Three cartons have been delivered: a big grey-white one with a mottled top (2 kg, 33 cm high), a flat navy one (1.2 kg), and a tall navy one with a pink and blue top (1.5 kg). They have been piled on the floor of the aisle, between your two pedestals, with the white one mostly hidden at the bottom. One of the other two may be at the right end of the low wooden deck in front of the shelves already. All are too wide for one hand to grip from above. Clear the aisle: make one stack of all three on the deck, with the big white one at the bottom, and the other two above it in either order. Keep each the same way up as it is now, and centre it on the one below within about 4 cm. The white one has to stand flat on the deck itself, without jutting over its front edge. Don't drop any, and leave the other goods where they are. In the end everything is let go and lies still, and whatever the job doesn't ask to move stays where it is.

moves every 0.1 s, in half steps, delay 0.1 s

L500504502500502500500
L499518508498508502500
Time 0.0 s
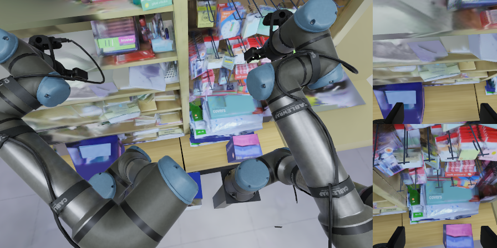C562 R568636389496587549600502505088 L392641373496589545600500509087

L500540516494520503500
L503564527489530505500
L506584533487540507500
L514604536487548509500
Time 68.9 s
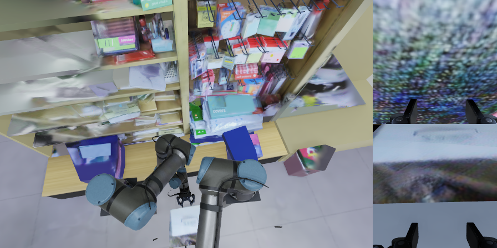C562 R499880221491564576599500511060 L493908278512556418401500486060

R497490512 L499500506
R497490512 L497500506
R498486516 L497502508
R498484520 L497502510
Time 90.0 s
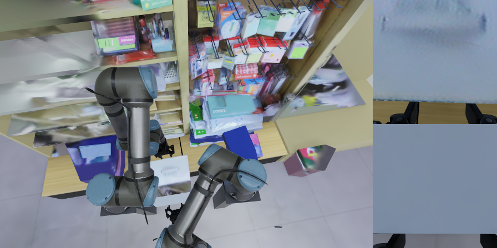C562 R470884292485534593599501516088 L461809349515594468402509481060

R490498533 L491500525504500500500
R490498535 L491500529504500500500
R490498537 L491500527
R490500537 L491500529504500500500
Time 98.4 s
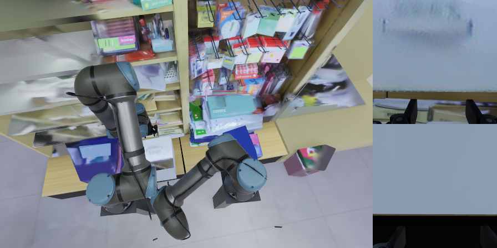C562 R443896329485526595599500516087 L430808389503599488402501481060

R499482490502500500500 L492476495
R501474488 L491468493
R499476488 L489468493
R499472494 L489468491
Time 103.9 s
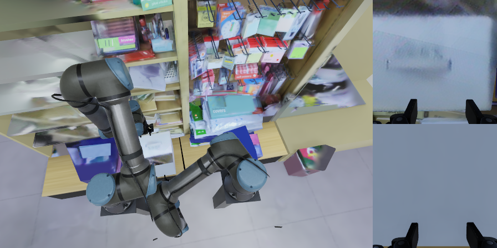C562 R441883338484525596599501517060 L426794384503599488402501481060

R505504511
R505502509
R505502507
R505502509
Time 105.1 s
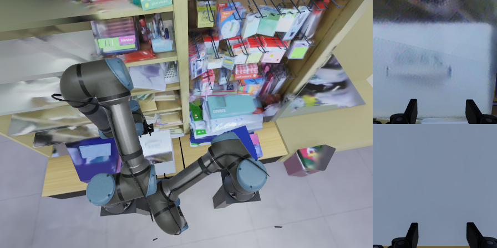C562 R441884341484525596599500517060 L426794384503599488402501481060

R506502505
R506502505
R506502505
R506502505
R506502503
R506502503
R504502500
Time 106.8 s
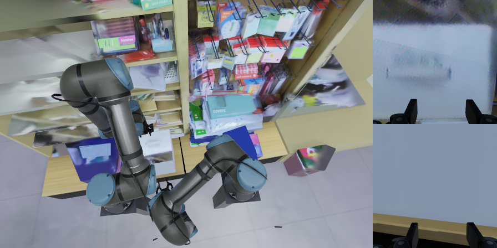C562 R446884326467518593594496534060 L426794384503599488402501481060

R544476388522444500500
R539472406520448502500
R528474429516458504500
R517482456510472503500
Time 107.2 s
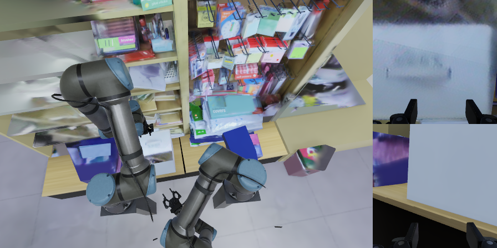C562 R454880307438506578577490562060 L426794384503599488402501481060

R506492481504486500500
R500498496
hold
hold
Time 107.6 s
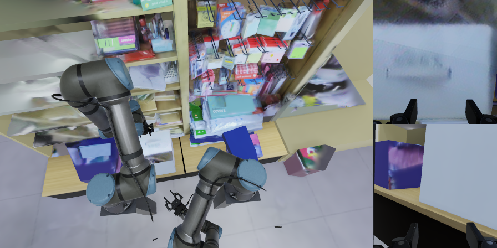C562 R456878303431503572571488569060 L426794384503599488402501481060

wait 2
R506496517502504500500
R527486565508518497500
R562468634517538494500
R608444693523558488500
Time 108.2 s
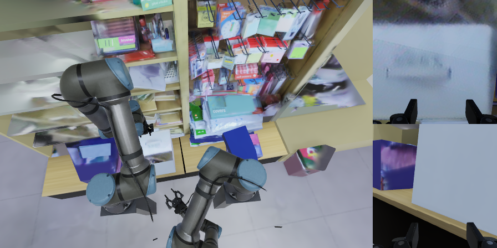C562 R459877311436501577576485564060 L426794384503599488402501481060

R656416724530574485500
R708386730536586484500
R645420643525558489500
R672400623530562487500
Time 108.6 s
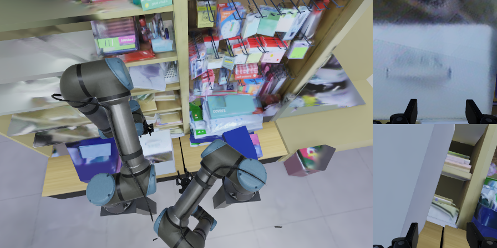C562 R488862350476488596593468520060 L426794384503599488402501481060

R715366612536572482500
R689380593532564485500
R687370553532562483500
R705344525538568480500
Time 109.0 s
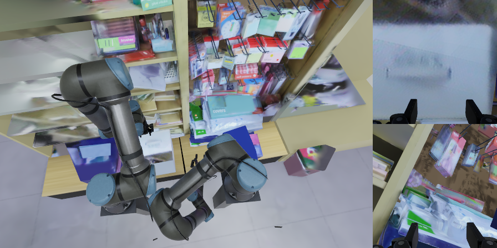C562 R521841368512469594588460476060 L426794384503599488402501481060

R681362518534558482500
R655366485532552481500
R647356462535554476500
R676314439542568466500
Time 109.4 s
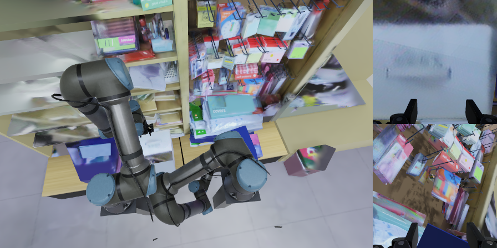C562 R554815370538447576567459438060 L426794384503599488402501481060

R624348431536554470500
R579384440525540477500
R543430458516524486500
R516470482507510495500
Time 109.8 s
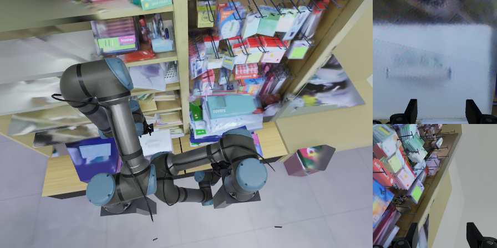C562 R576789359547426548535466413060 L426794384503599488402501481060

R503494494
hold
hold
hold
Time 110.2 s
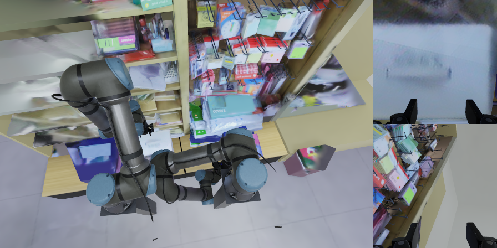C562 R578786357548424545532467411060 L426794384503599488402501481060

hold
R500502498
R502504496502504504500
R509508491501510510500
R514512485502516516500
R516516482504520523500
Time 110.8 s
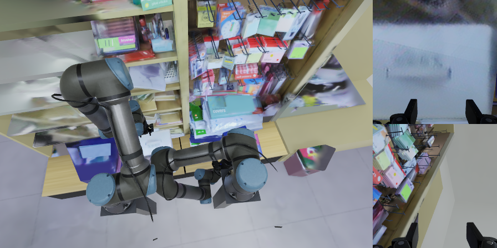C562 R579787356552426542530469410060 L426794384503599488402501481060

R519518478507526527500
R519518474511530531500
R519520474514534534500
R517520474518538536500
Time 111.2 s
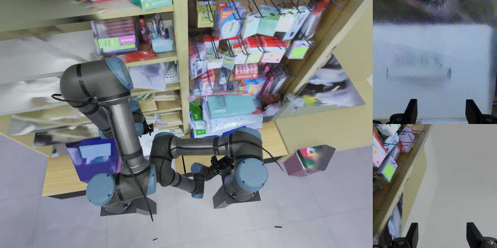C562 R582790352570435529519478404060 L426794384503599488402501481060

R517522478522542537500
R514520479526546537500
R516518486532550538500
R515514492536552538500
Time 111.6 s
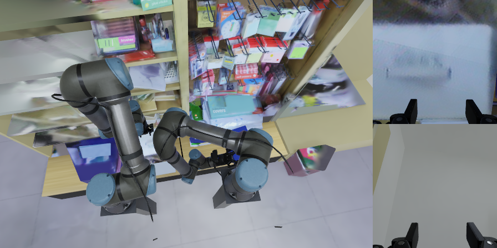C562 R585794348588452498495494400060 L426794384503599488402501481060

R518512500540556535500
R521506506545558531500
R529502513549560528500
R536494520552560524500
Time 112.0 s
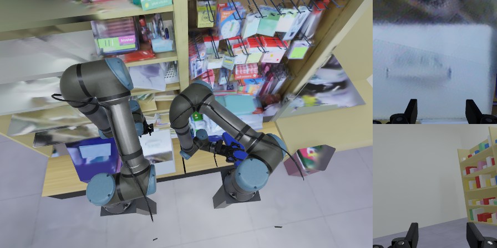C562 R589796348587477457459515410060 L426794384503599488402501481060

R546488525552562518500
R555482528553564512500
R567476528553564508500
R578470527554564504500
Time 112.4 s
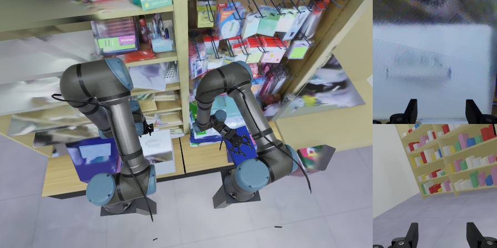C562 R598794352564507423426534442060 L426794384503599488402501481060

R588464522552562500500
R595458514549560495500
R600454507545558491500
R601452499543556489500
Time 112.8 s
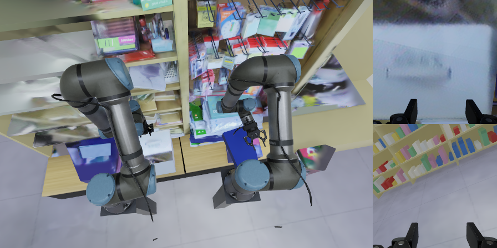C562 R614787356531534411412546488060 L426794384503599488402501481060

R600452491540554486500
R596452482536550486500
R591452478532544487500
R581456475528538487500
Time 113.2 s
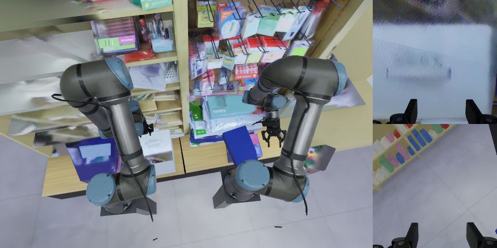C562 R632778354505554416419551529060 L426794384503599488402501481060

R569460475521532488500
R555468478517526490500
R540476482513520493500
R525486489509512495500
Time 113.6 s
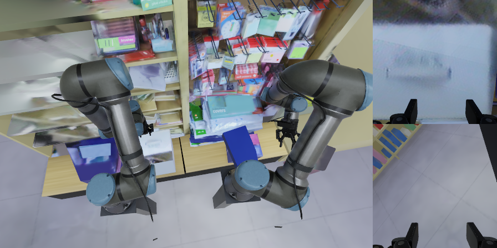C562 R644771349493565425430551550060 L426794384503599488402501481060

R511494495502506496500
R504498500
hold
hold
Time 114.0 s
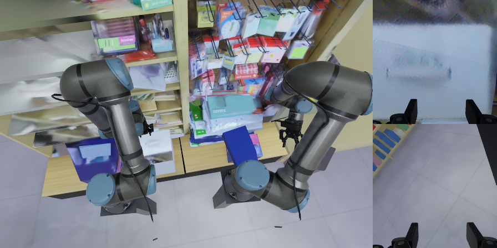C562 R646770348492567426434551554060 L426794384503599488402501481060

hold
R499510506502502502500
R496536522504510504500
R491576543509520509500
R487618563513530513500
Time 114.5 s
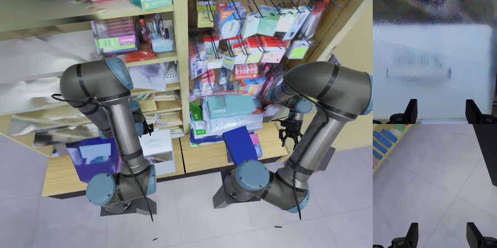C562 R646774351488568428435549558060 L426794384503599488402501481060

R486654577518538518500
R483682585522546521500
R482700589524550523500
R478712586526552523500
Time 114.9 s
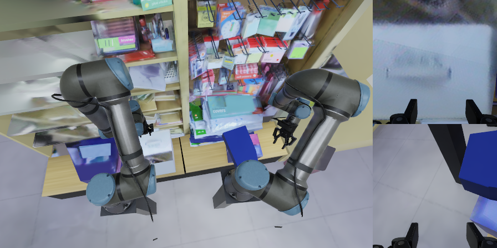C562 R643802365464573443447534578060 L426794384503599488402501481060

R479714578525552525500
R477706566526550523500
R476690552524546523500
R476668540522540521500
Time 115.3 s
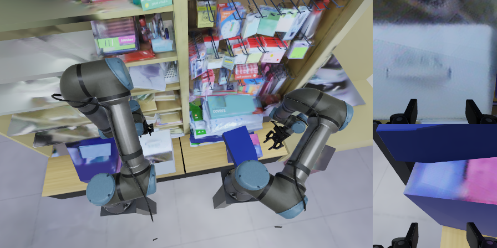C562 R640840379438573471472513595060 L426794384503599488402501481060

R479638526520534518500
R482602516515526514500
R487562507509516507500
R494528503504508502500
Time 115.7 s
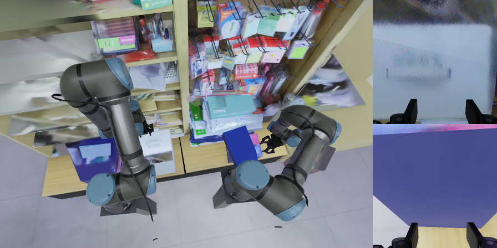C562 R637863385427568493491500600060 L426794384503599488402501481060

R496508498
R498502498
R496502496
R498502498
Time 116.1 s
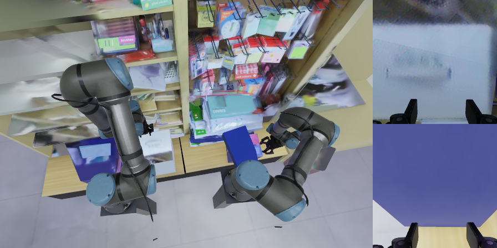C562 R636866385427568496493499600060 L426794384503599488402501481060

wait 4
L506504497498498500500
L530512485493490491500
L564524471484480480500
L598532454475470469500
L625532441464460464500
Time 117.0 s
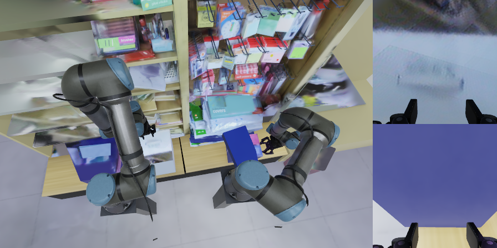C562 R636866385427568496493499600060 L433797380512598482404507473060

L645524429452450459500
L657510425442442457500
L663494425432438460500
L662478431422434463500
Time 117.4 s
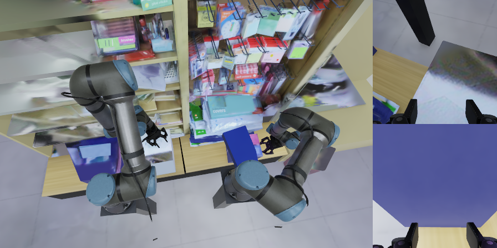C562 R636866385427568496493499600060 L459800368545582463421516440060

L655464445413432468500
L641454461408432474500
L625450480408436480500
L607454496407442484500
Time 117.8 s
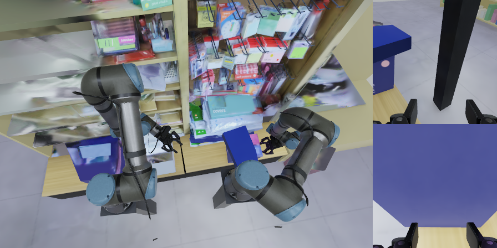C562 R636866385427568496493499600060 L487793359576546454456486412060

L590460508413448488500
L572472518420456491500
L554480520432464495500
L536490518448474496500
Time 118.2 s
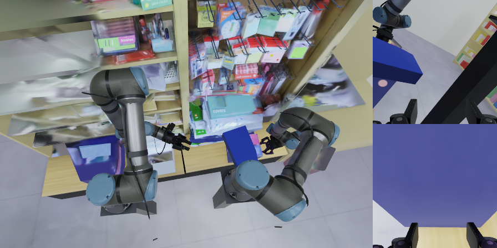C562 R636866385427568496493499600060 L503786360592517466481441421060

L521494510468484498500
L510500505486494498500
hold
hold
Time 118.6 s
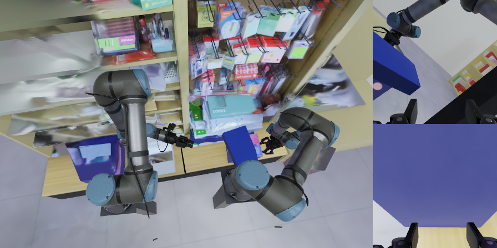C562 R636866385427568496493499600060 L507785363596509472487427432060

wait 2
L504500498
L516496498496498500500
L532490500492494497500
L548484499489490495500
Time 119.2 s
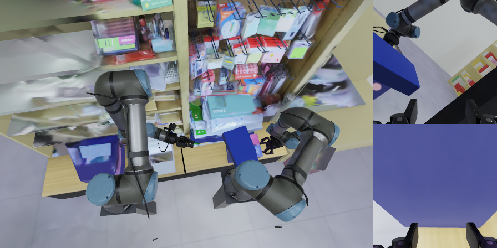C562 R636866385427568496493499600060 L508784363596509473487427433060

L563482499485488492500
L575480498481486492500
L585480497477484493500
L591482496475482493500
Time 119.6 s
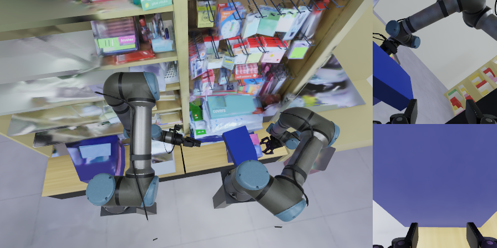C562 R636866385427568496493499600060 L520781362598502480489421440060

L593486492470480495500
L596492488468478495500
L594498484466476498500
L593506480466476500500
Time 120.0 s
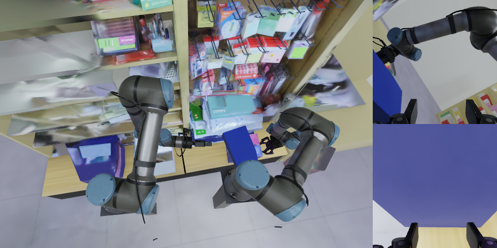C562 R636866385427568496493499600060 L537779361600496493493411455060

L587516477466474502500
L581524473466474502500
L572534466467472506500
L563540461467474508500
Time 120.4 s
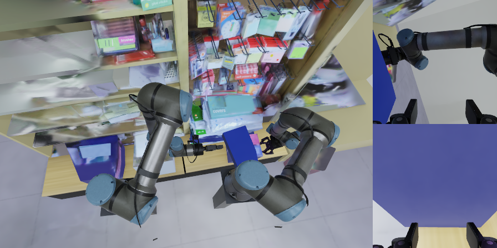C562 R636866385427568496493499600060 L553782356599498510500403475060

L551546457471474511500
L541552454472474513500
L530554451476474513500
L520554450478474514500
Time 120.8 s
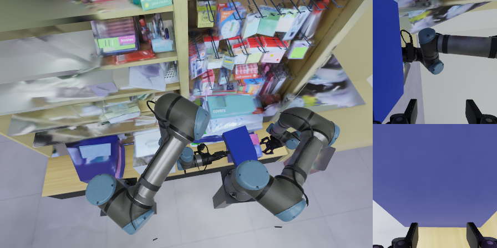C562 R636866385427568496493499600060 L562790348596508527510401494060

L507554451480476514500
L501550454484478514500
L495546457488482515500
L490540461491484513500
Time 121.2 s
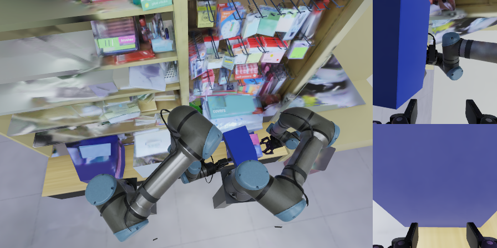C562 R636866385427568496493499600060 L564800340590520539519402508060

L488534466493486511500
L489526473495488508500
L490518479497490506500
L493512487498494504500
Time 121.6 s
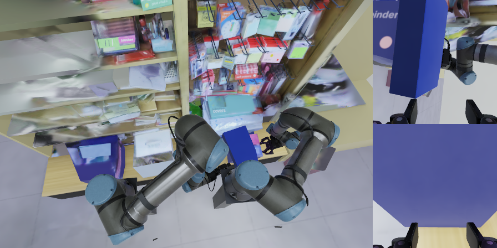C562 R636866385427568496493499600060 L562805334584528546524404514060

L496506496
hold
hold
hold
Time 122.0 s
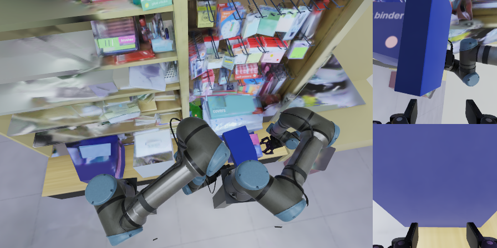C562 R636866385427568496493499600060 L561806332583529547525404515060

hold
L510510515502498496500
L531536552509496487500
L548570596517492476500
L547596622524490468500
L531600620526490467500
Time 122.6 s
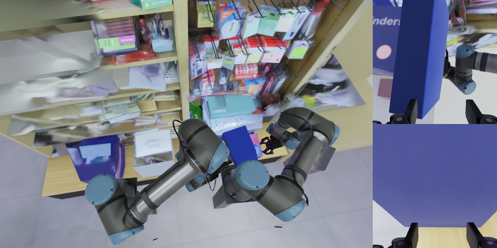C562 R636866385427568496493499600060 L567814344584517551515402509060

L511588598525490471500
L499560560518494482500
L497528524509496493500
L499506506
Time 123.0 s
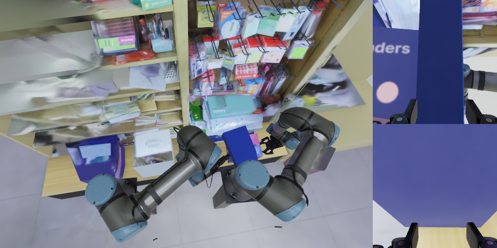C562 R636866385427568496493499600060 L570829360582496557498400496060

hold
hold
hold
L502498502500502500528
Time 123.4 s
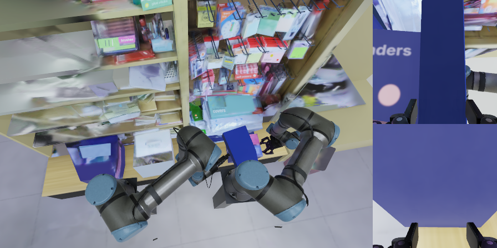C562 R636866385427568496493499600060 L569829360582496557498400495060

L504498502500502500528
L507498507500502500527
L509498509500502500514
L515496514500506500500
